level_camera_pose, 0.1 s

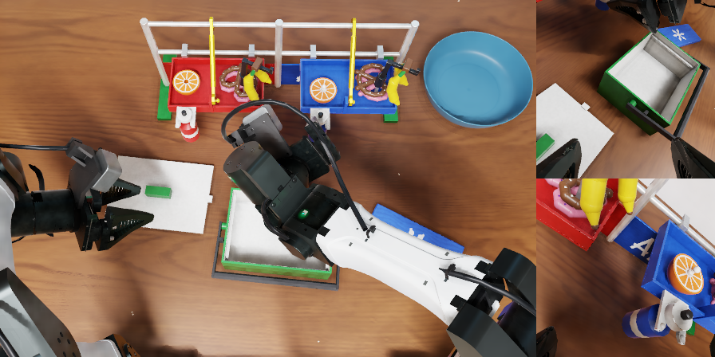R 32 750 332, 6 55 83, 81 -51 28, 88. L -193 726 216, 82 52 23, 45 -35 -82, 54. Camera 901, -1 94 33, 100 1 0
R508687333506555583581449528088 L452681304582552523545465418054

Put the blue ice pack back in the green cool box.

R519688331508564576573445539088 L453681304583551522542467416054
